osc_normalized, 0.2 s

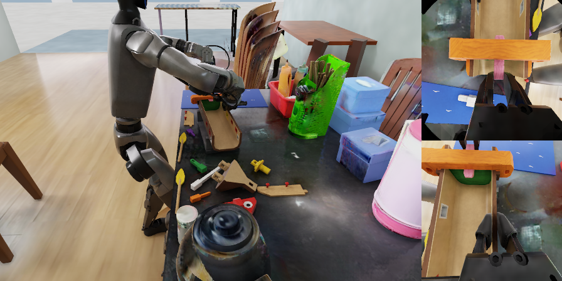R 280 -86 92, 14 66 -74, 98 -21 0, 8. L 266 56 96, -12 -48 -87, -98 20 3, 15. Camera -124 -886 519, 33 78 -54, 92 -39 0

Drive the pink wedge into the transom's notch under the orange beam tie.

[-0.002, -0.011, -0.014, -0.006, 0.006, -0.008, 0.50, -0.003, -0.015, 0.000, -0.007, -0.003, -0.004, 1.00]
